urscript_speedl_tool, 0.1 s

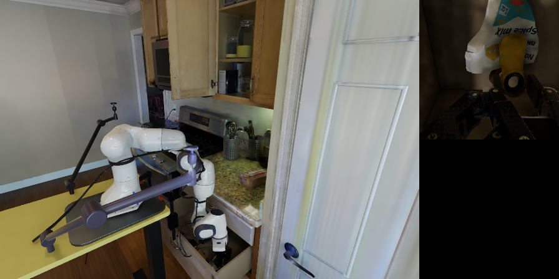R 75 1070 863, 11 98 -14, 77 0 64, 35. Camera 725, 0 34 94, 100 0 0

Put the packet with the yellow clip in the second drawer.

speedl(in_tool([-0.028, -0.006, -0.174, -0.02, 0.04, -0.01]), a=5)
rq_move(145)
